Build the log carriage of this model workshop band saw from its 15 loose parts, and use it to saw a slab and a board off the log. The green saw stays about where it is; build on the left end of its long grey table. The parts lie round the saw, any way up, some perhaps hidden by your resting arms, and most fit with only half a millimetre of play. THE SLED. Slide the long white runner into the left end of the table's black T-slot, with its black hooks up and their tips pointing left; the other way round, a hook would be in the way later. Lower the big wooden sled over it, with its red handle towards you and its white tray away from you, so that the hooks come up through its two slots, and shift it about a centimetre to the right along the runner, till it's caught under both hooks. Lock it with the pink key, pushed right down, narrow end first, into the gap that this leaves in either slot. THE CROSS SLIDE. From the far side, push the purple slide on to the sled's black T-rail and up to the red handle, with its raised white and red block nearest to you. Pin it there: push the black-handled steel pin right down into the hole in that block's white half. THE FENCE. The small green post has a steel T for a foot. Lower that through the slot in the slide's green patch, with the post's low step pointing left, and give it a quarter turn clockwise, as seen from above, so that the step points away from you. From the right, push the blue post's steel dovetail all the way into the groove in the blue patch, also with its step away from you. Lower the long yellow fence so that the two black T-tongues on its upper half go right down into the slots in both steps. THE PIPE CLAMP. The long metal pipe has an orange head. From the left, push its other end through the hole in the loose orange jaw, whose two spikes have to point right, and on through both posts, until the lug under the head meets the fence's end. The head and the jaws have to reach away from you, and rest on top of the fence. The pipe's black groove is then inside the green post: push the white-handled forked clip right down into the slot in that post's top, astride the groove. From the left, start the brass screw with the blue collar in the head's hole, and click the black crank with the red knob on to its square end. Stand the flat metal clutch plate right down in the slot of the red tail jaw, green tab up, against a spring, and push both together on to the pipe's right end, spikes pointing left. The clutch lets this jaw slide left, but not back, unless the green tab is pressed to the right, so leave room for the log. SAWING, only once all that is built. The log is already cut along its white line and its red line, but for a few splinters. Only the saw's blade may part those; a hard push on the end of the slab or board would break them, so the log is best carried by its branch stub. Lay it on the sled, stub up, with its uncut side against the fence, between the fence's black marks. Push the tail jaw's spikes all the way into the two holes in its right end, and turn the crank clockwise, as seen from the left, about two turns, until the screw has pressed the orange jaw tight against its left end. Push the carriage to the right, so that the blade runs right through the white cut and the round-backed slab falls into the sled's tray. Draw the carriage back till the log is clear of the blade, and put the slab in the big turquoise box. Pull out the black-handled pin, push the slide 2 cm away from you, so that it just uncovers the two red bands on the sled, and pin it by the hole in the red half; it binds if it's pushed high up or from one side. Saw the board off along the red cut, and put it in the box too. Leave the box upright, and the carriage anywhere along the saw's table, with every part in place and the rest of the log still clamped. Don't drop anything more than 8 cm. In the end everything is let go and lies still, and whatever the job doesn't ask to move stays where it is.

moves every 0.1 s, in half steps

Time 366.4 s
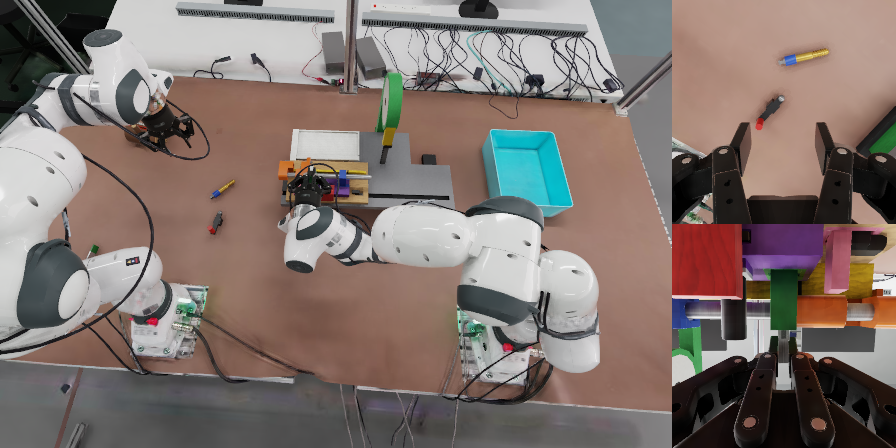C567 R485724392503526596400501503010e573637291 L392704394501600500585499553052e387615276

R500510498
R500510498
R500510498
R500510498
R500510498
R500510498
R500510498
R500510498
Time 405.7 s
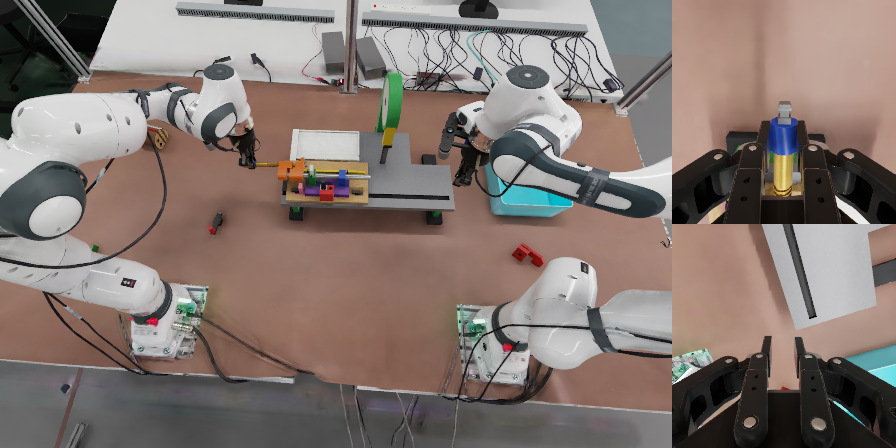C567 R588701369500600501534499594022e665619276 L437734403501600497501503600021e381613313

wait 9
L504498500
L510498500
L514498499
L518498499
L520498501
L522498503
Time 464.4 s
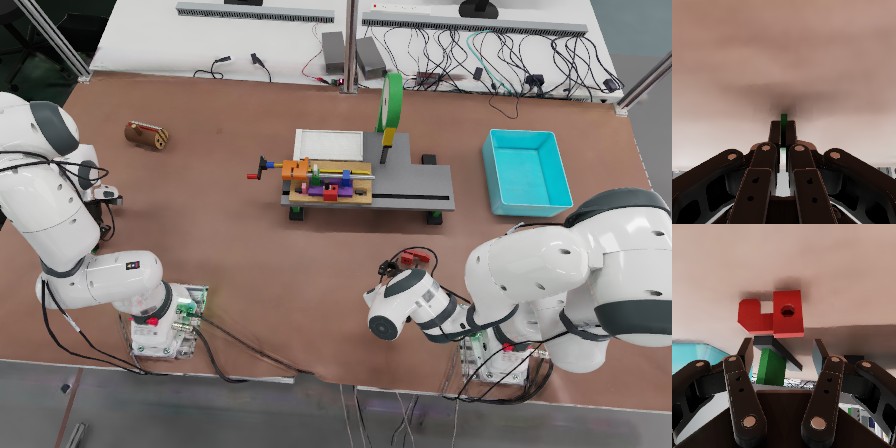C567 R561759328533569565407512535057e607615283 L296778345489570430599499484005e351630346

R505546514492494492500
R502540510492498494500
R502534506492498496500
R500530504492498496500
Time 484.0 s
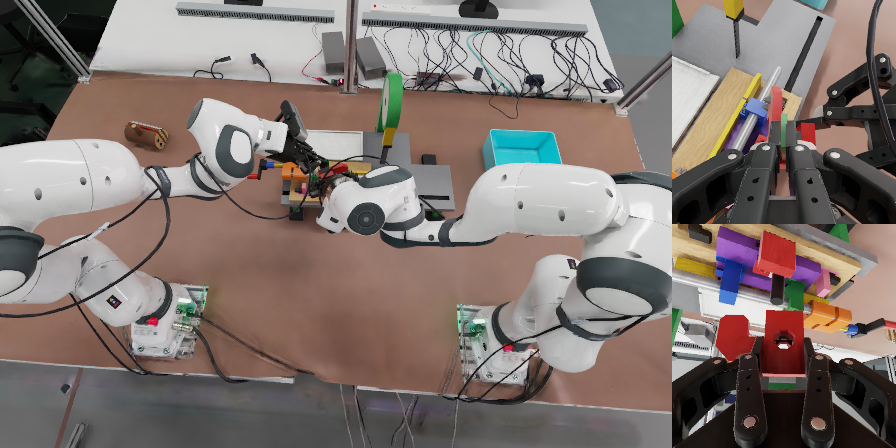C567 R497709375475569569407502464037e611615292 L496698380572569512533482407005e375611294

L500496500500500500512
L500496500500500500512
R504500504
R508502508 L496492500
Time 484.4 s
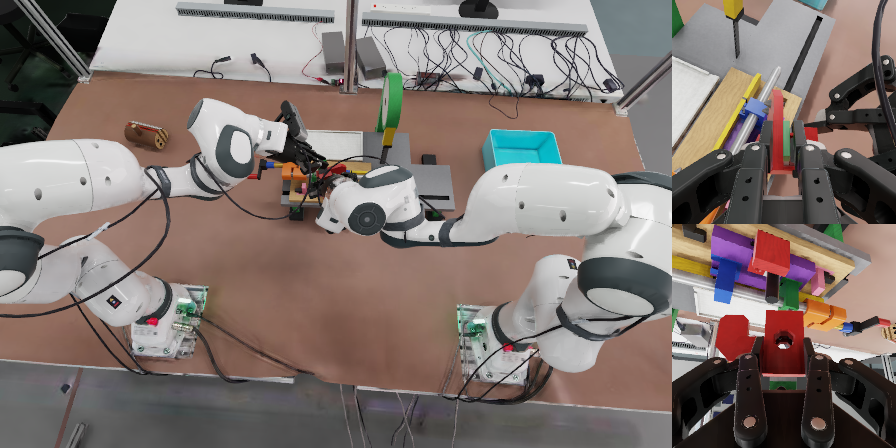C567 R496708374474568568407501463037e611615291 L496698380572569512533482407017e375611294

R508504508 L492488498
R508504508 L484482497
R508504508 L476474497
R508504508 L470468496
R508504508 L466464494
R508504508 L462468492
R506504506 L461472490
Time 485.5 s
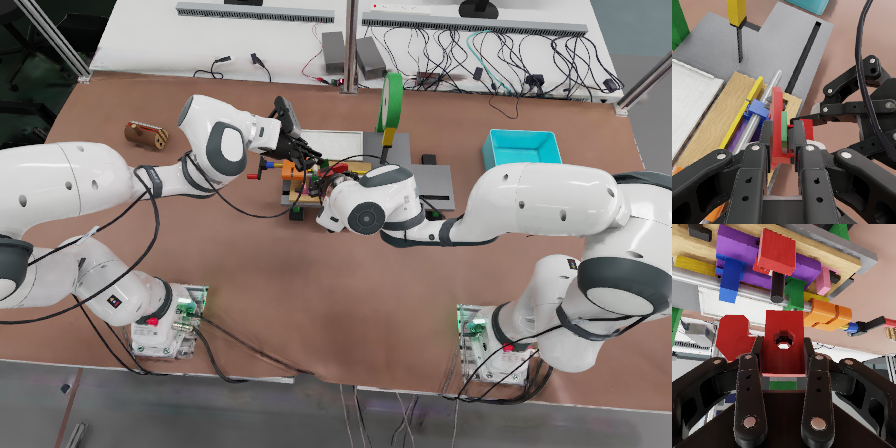C567 R497709375475568569407502464037e611615292 L494694380572568513532483407017e372611291

L478490493
L478490493
L478488493
L478488493
L480488493
L480488493
L480488493
L480488493
L480488493
L480488493
L484492495
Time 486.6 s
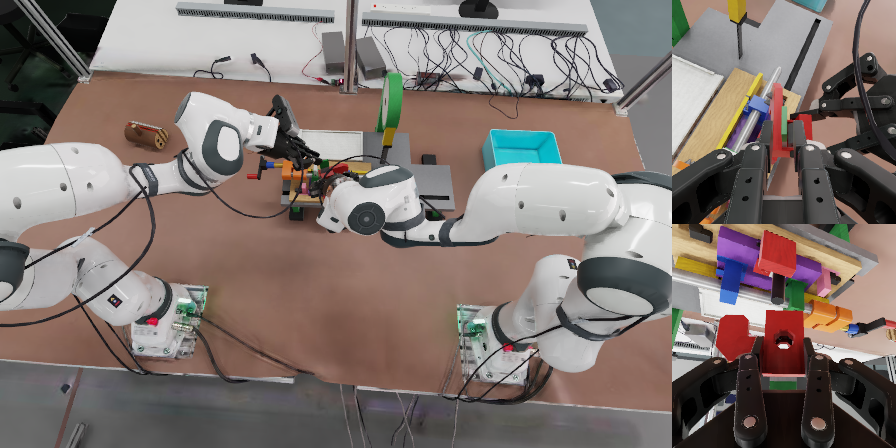C567 R497709375475569569407502464037e611615292 L492693380572569512532483407017e371611290

L490496497
L496500498
hold
hold
hold
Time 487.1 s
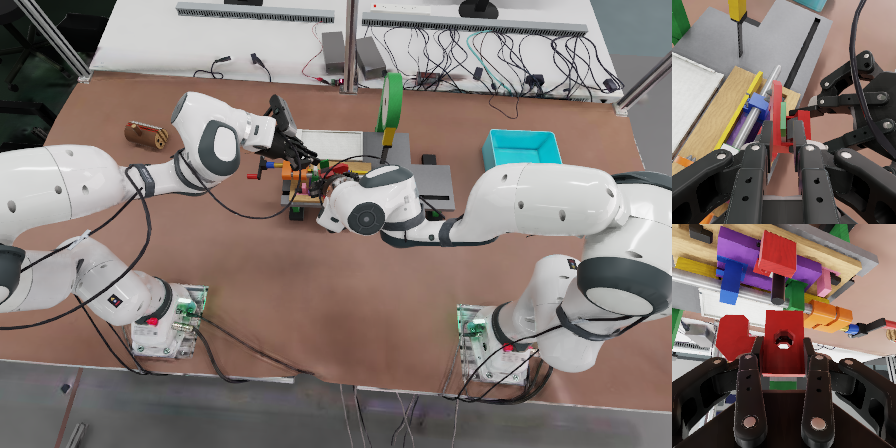C567 R497709375475569569407502464037e611615292 L491693379572569512533482407017e370611288

L490492499
L478480497
L450468499498500506500
L426460500497498512500
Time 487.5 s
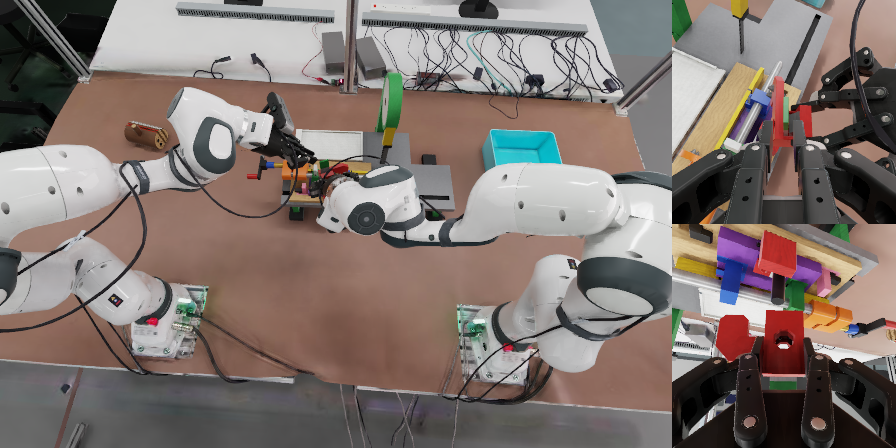C567 R497709375475569569407502464037e611615292 L487691379570571511533482407017e369612286

R498468500 L390458507493496520500
R498438500 L367460515493494526500
R498410500 L347468526492494530500
R504394496 L338476534492494534500
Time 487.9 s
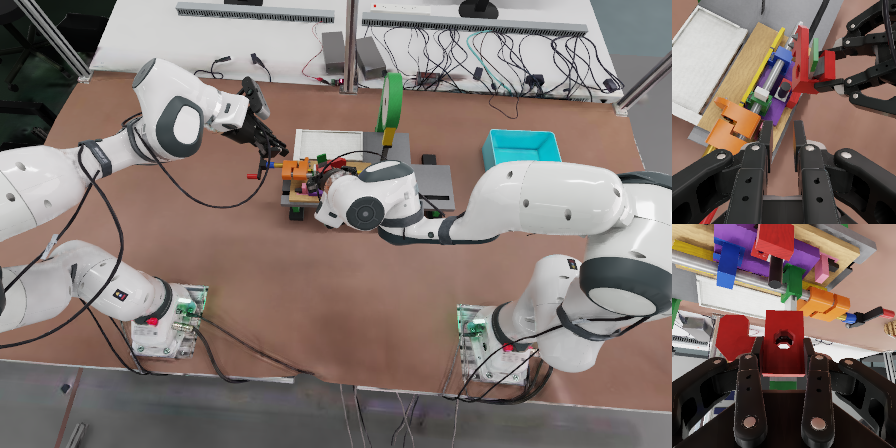C567 R496702377474567569407503463037e612615291 L466686382558581509538483409017e364613277

R509418490 L338484540492494534500
R513448483 L342486546492494534500
R513480481 L350492550492494534500
R513498481 L352498551492494534500
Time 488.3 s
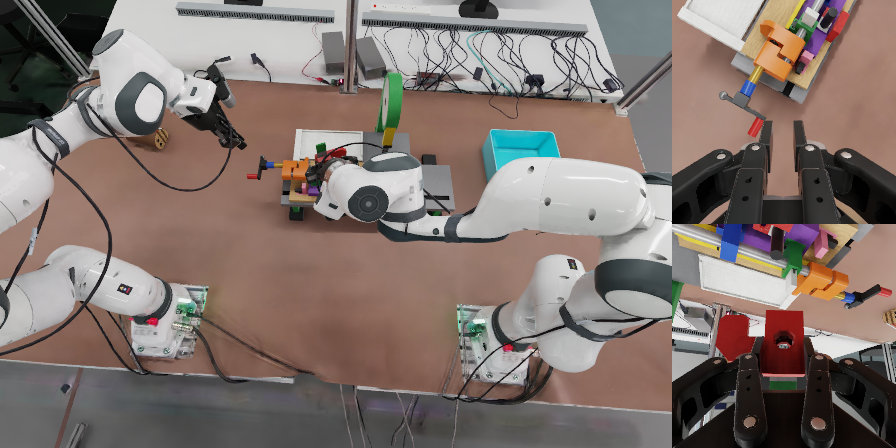C567 R496694378474566570407502463037e616614290 L438686388539592507544487411017e364615272

R511504481494502498490 L358508549492496534500
R511504481494502498490 L360516547492496534500
R511504481494502498490 L374528540492498532500
R511504481494502498490 L388538538492498530500
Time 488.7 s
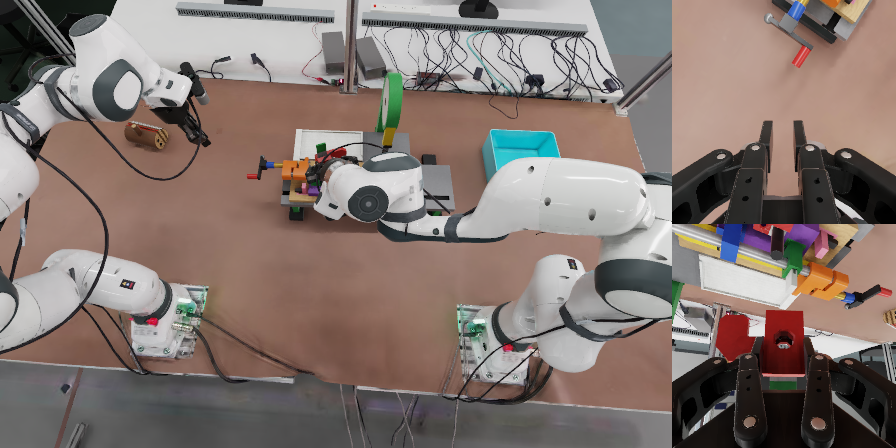C567 R496694378474567570407502463037e615614290 L413690391520598504550493414017e366615272

R511502481494502498490 L408546535491500526500
R511500483 L419554532493500524500
R509498488 L435556525493502520500
R509496490 L445556521495502518500
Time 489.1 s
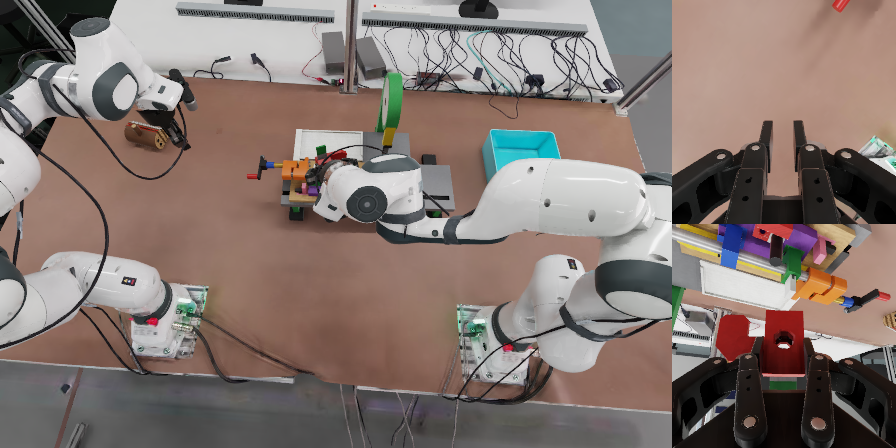C567 R496694377475568569407502464037e615614290 L397697392506600501553497416017e368614274

R510496492 L461550518497502512500
R510496492 L473544519499504510500
R510496492 L487534521500504504500
R510496492 L495526524
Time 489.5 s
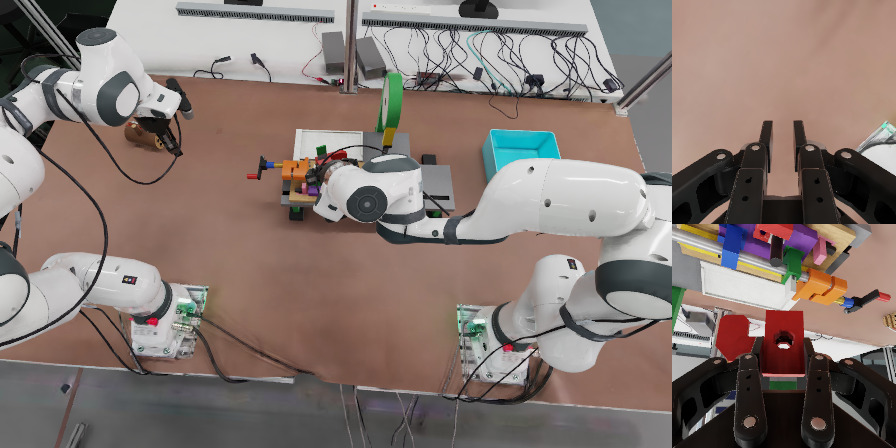C567 R496695376475568569407502464037e616614290 L391702391500600498554498416017e369614275

R510496492 L505518526
R508496494 L509512528502506498500
R504498496 L513510527504506498500
R502498498 L513508529504506498500
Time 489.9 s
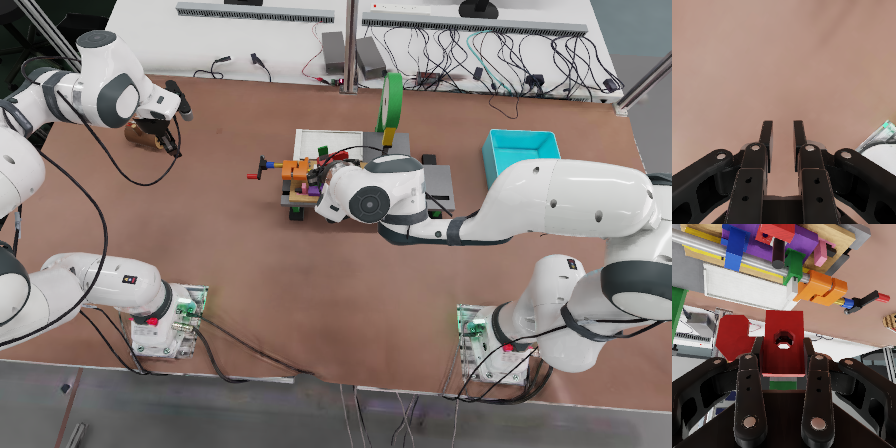C567 R497694375475568569407502464037e617613290 L390703391500600498555498416017e369614275

L513508527504506498500
L513508527502506498500
L513508527502506498500
L513508527502506498500
L513508527502506498500
L515508527502506498500
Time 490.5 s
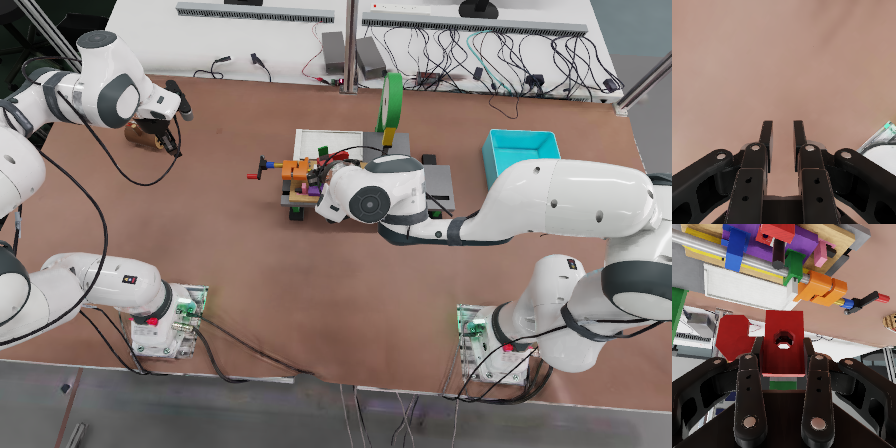C567 R497694375475568568407502464037e617613290 L390703392500600499555499416017e369614275

L513506525502506498500
L513504519500506498500
L513498515500506498500
L513496513502506498500
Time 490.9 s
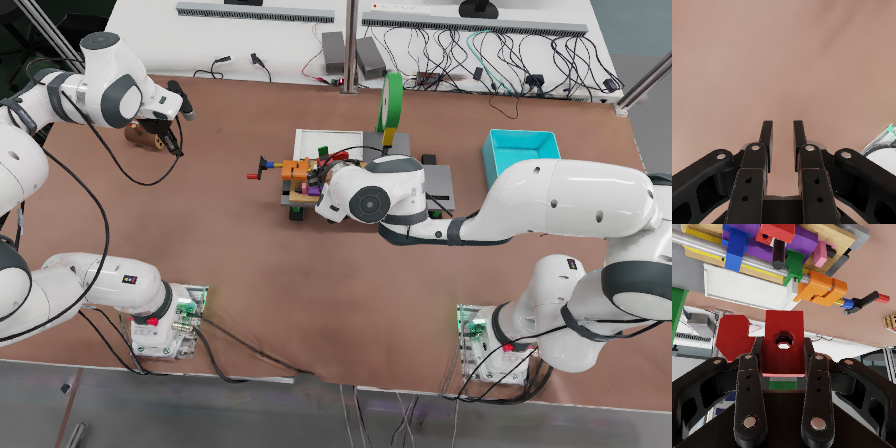C567 R497694375475568568407502464037e617613290 L390705393500600499555499416017e369613277

L513494513502506498500
L513494513502506498500
L513494511502506498500
L513494511500506498500
L511494511500506498500
L511494511500506498500
L513494511500506498500
L513494511500506498500
L511494511500506498500
R500500502e500500500 L511494511500506498500
R504502504498504502490e500500500 L513494511500506498500
R510504507494510506490e502500500 L513494511500506498500
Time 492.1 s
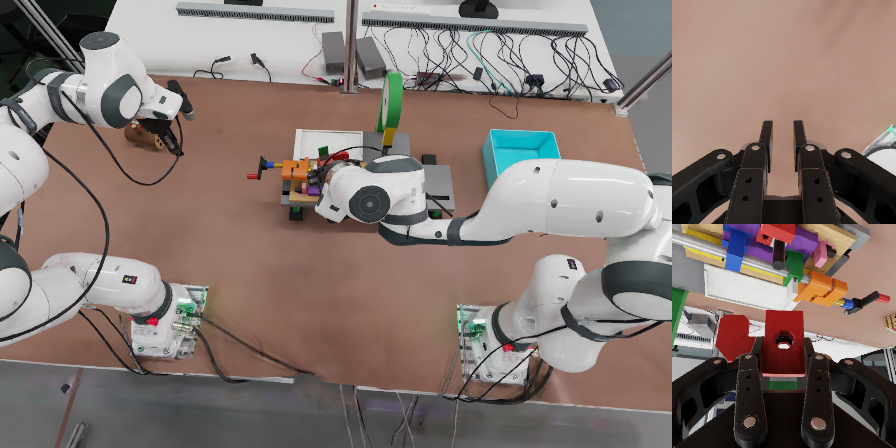C567 R497694375475569568406502465037e617613290 L390705393500600499555499416017e369613277

R517506511491518512490e504500502 L511494511500506498500
R523506517487528519490e506500502 L511494511500506498500
R531508522483536525490e508500502 L513494511500506498500
R539512526480544531490e510498501 L513494511500506498500
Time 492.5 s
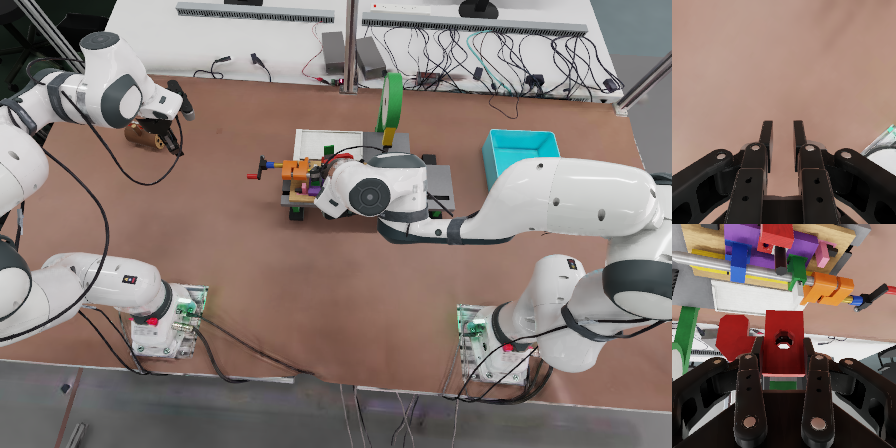C567 R500695377478572566403492477037e618613290 L390705393500600499555499416017e369613277

R545514528476550535490e510498501 L513494511500506498500
R552518529474558539490e514498501 L511494511500506498500
R557520527472564541490e516498501 L511494511500506498500
R559520523470570544490e516498499 L510496509
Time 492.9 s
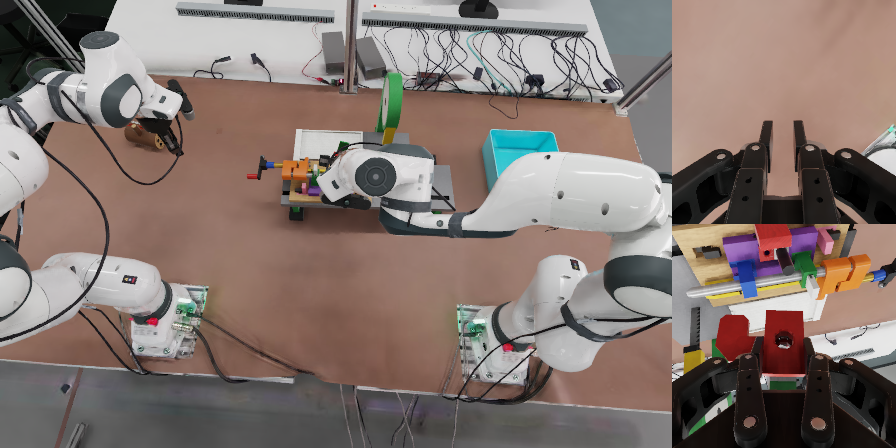C567 R507697381483577561404473508037e619613290 L390704393500600499555499416017e369613277

R563522521468576546490e518498499 L510496509
R565520521466582548490e520498497 L510496507
R567522521464588550490e520498497 L510496507
R569520519464594550490e520498495 L510496507
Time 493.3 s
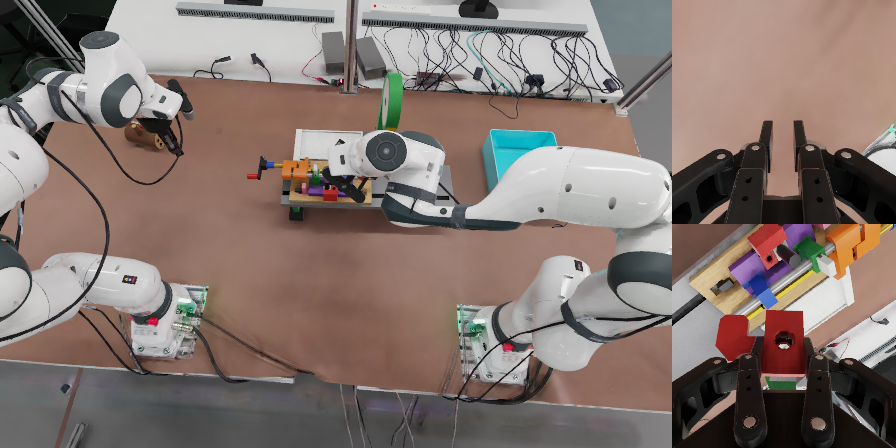C567 R516700384488585552424458550037e622613290 L390704393500600499555499416017e369613277

R569520517465600552490e522498495 L510496507
R569520513465604552490e522498493 L510496507
R569520511462608550490e522498491 L510496507
R568518507462612550490e522498491 L510498505
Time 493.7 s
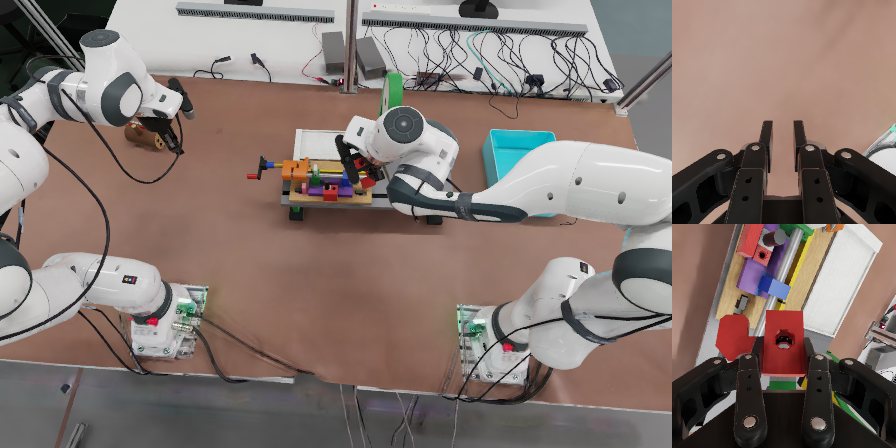C567 R525703385489591539472459587037e624612290 L391704394500600499553499415017e369613278

R566516507460614548490e521498489 L508500504
R562512505460618548490e521498489 L506500500
R560510505460620546490e521498487 L506500498
R556508503458622544490e521498487 L506500498
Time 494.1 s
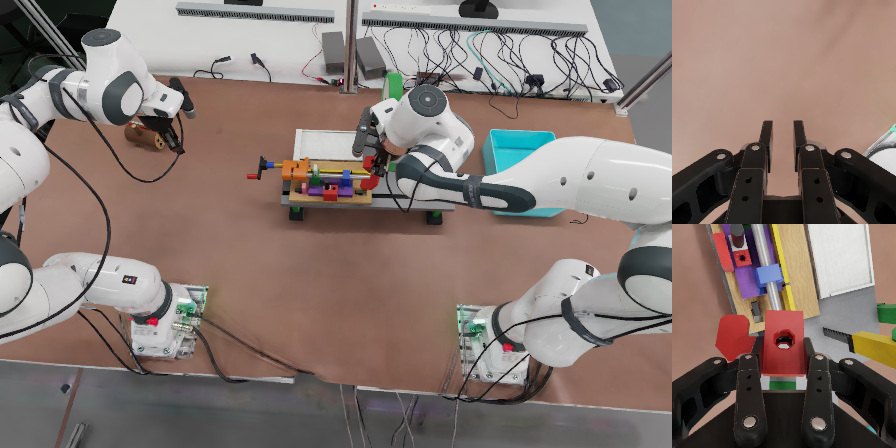C567 R533705385486596525534481592037e627612289 L391704395500600499553499415017e369613278

R554506503456622542490e519498485 L506500498
R550504501456622540490e517498485 L506500498
R548500504454622538490e517498483 L506500498
R544496504452622536490e515498483 L506500498
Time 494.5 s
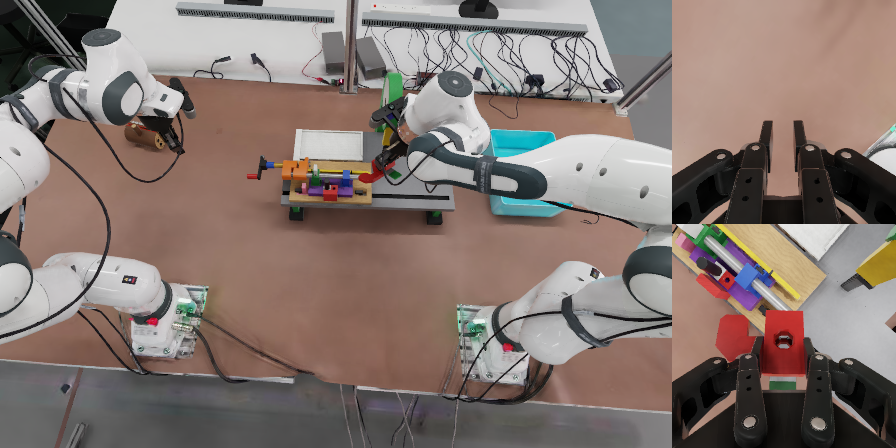C567 R539706384476596512581513557037e629612287 L391704395500600499553499415017e369613278

R540494506450620535490e515498481 L504500498
R538490508450618533490e513498481 L504500498
R537488510449614531490e511498481 L504500498
R535486510447612529490e511498481
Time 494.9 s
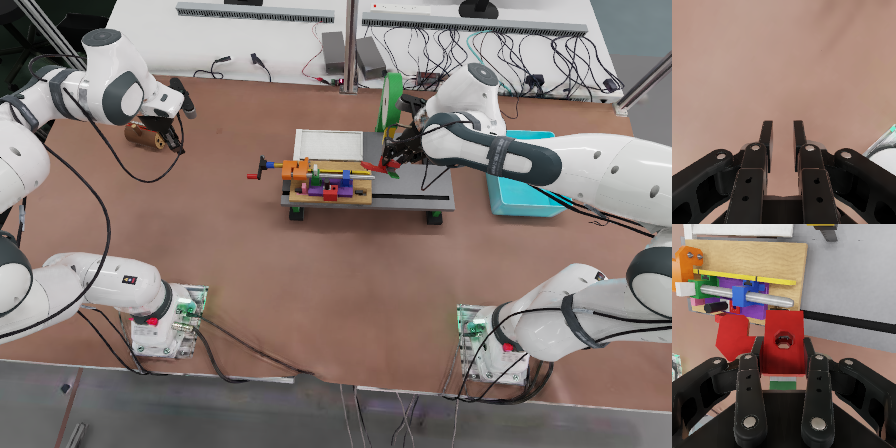C567 R543704384463593503593537499037e631612285 L391704395500600499553499415017e369613278

R533484512447608527490e511500481
R531482514447604527490e509500482
R529482517447598527490e507500480
R529480519447594525490e505500480
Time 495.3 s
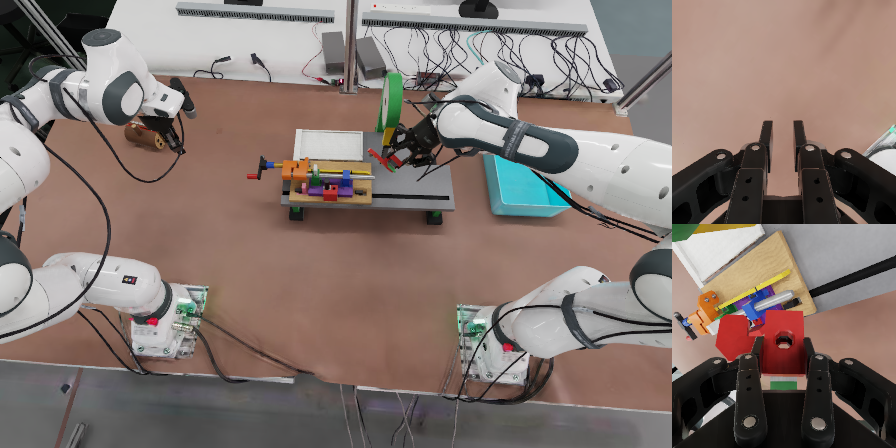C567 R545701384449586499573542446037e632612283 L391704395500600499553499415017e369613278

R531480520447588523490e505500482
R529480523449584523490e503500482
R529480523451578522490e503500484
R527482523455572520490e503500484
